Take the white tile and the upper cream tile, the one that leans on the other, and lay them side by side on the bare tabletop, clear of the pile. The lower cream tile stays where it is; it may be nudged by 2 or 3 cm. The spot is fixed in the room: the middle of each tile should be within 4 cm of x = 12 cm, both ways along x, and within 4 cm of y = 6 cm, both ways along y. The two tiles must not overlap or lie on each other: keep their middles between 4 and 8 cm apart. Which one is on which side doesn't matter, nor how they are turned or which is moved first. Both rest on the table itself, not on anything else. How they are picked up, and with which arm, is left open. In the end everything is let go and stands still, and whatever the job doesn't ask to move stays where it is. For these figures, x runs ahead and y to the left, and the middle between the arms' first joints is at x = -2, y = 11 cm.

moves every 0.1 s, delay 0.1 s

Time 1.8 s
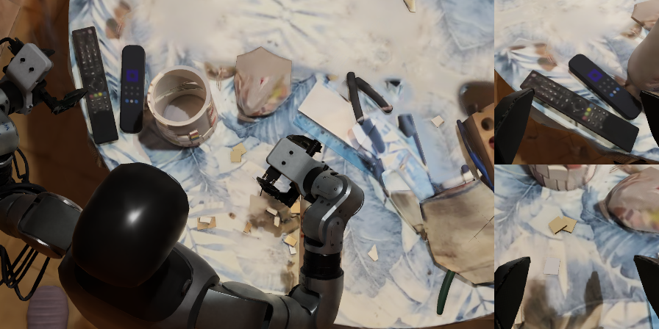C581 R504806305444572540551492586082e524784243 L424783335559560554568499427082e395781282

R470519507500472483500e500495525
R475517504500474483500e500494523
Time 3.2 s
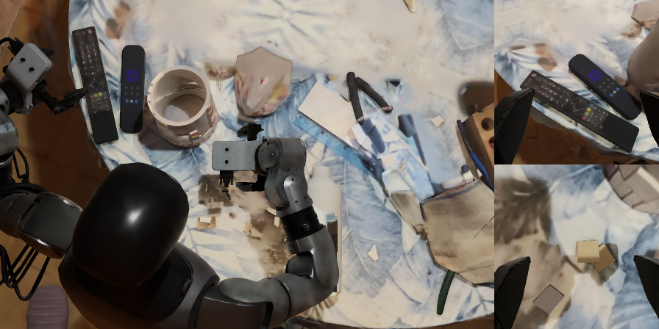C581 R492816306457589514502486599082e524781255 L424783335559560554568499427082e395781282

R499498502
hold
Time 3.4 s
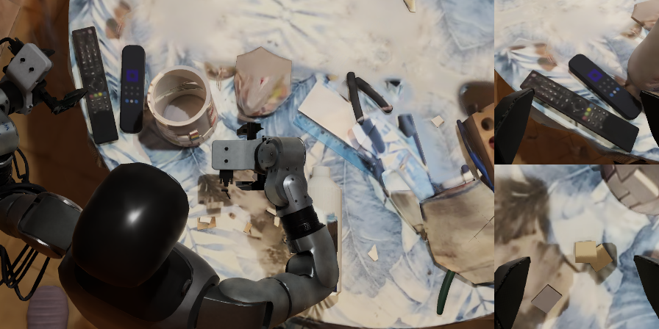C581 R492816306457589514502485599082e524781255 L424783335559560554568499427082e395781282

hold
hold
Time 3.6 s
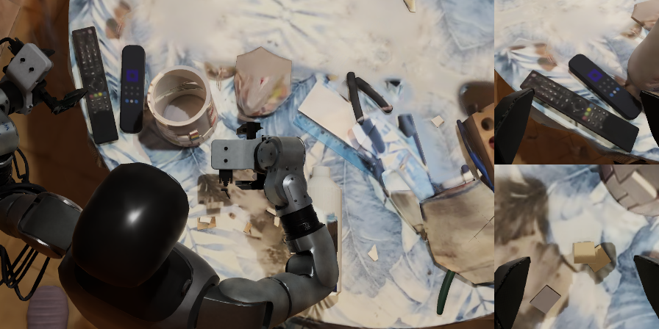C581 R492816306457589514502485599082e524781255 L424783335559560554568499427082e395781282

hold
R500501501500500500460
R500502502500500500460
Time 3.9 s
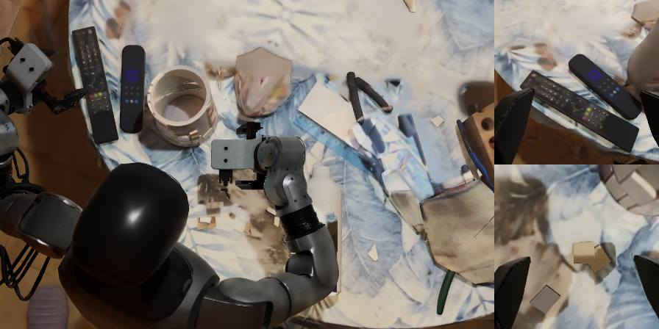C581 R492816306457589514502485599068e524781255 L424783335559560554568499427082e395781282

R500503503500500500461
R500504502500500500480e507491503
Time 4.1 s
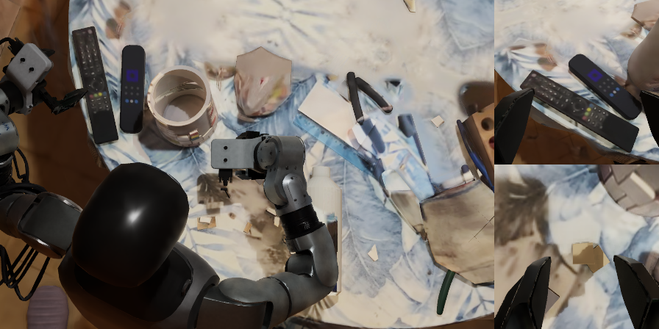C581 R492816307457589514502485599037e524780255 L424783335559560554568499427082e395781282

R500504502500499500492e509489504
R498505500
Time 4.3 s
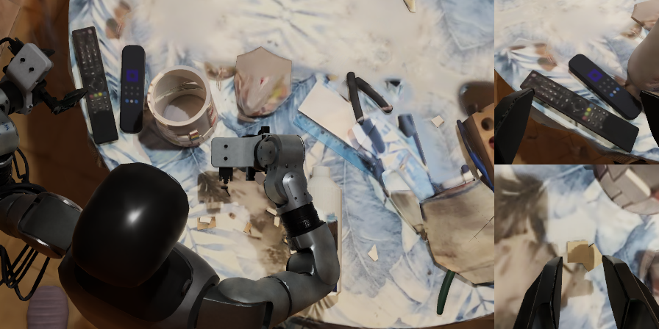C581 R493816308458590516501484599029e525779256 L424783335559560554568499427082e395781282

R495506500
R499504501
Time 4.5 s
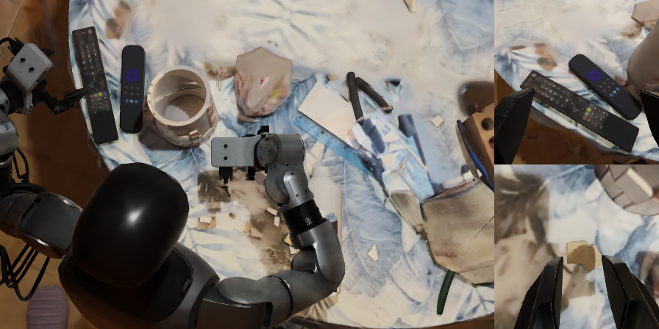C581 R492817308458589515501484599029e525778257 L424783335559560554568499427082e395781282

R499503500e505494502
R499504500e506493502
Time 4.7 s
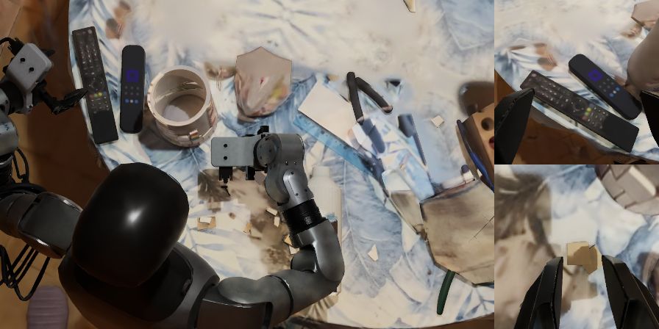C581 R492818308458589515501484599029e526777257 L424783335559560554568499427082e395781282

R498505498
R498505499
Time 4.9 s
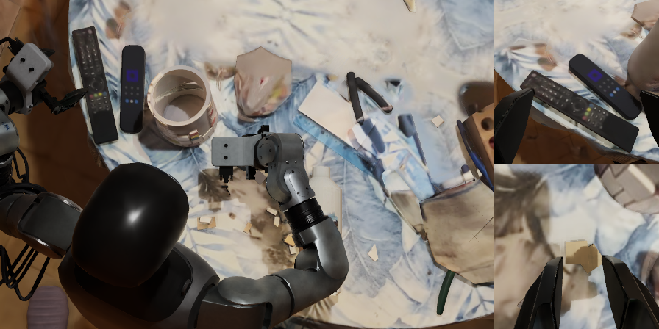C581 R492818308457589514500484599029e527776257 L424783335559560554568499427082e395781282

R501505500
R501504500
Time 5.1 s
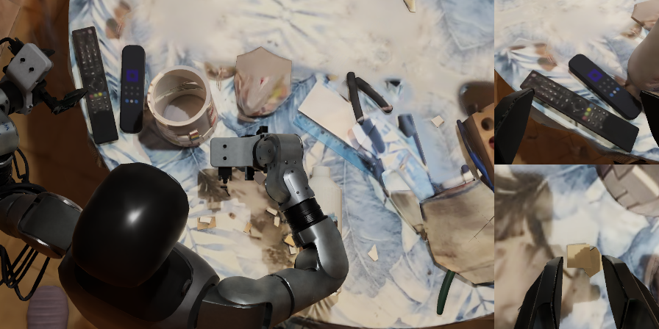C581 R492819308458589514501485599029e527776257 L424783335559560554568499427082e395781282

R500504499
R499504499
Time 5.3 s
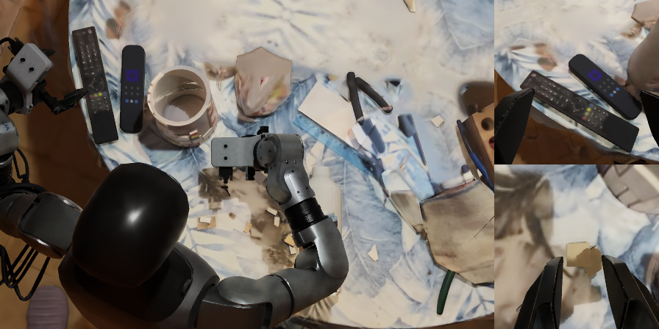C581 R492819308458589514501484599029e527776257 L424783335559560554568499427082e395781282

R500504499e503496501
R500505499e503496500
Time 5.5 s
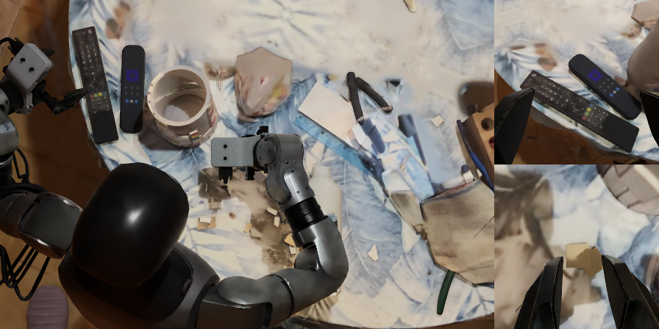C581 R492820309458589515501484599029e527776257 L424783335559560554568499427082e395781282

R500506498
R499505499
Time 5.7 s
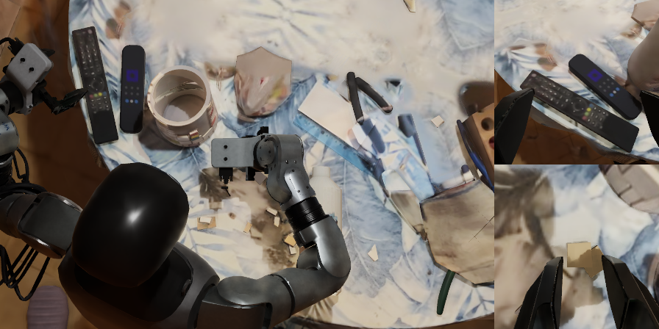C581 R492821308458589514501484599029e527775258 L424783335559560554568499427082e395781282

R500504499
R500505499
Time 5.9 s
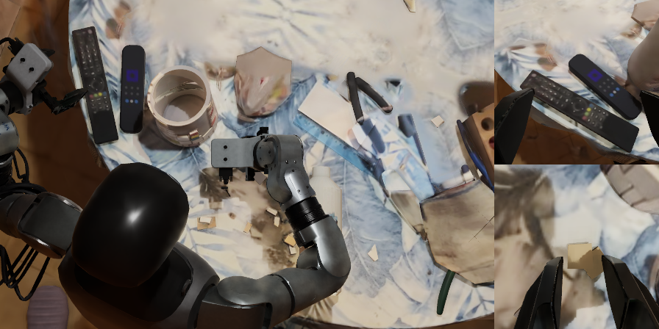C581 R492821308457589515500484599029e527775258 L424783335559560554568499427082e395781282

R500500500500500500500
hold
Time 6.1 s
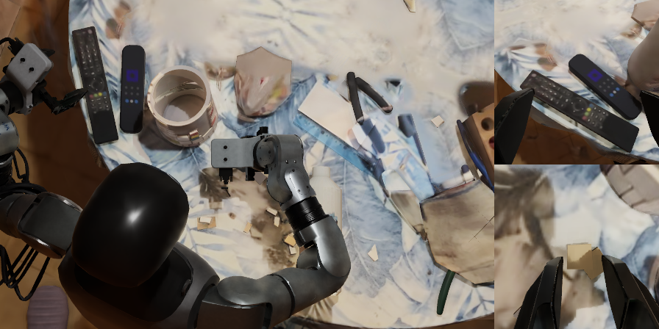C581 R492821309457589515500484599029e527775258 L424783335559560554568499427082e395781282

hold
hold
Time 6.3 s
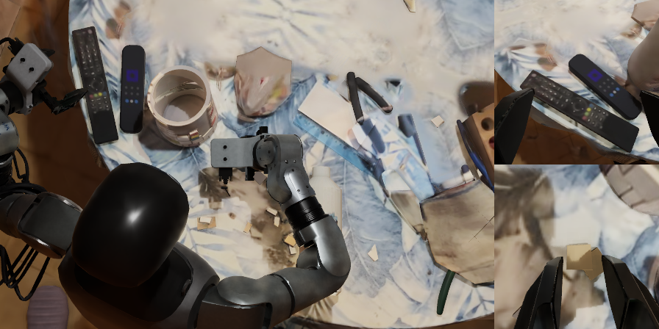C581 R492821308458589515500484599029e527775258 L424783335559560554568499427082e395781282

R500500500500500500480
R500500500500500500480
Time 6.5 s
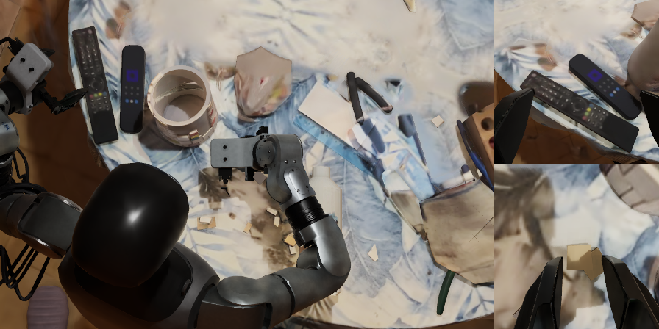C581 R492821308458589515500484599021e527775258 L424783335559560554568499427082e395781282

R500500500500500500489
R500500500500500500491
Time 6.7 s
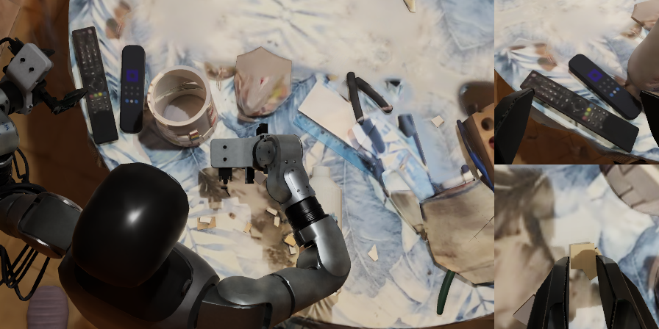C581 R492821308458589515500484599019e527775258 L424783335559560554568499427082e395781282

R500500500500500500491
R500500500500500500491
R500495500
R500490500
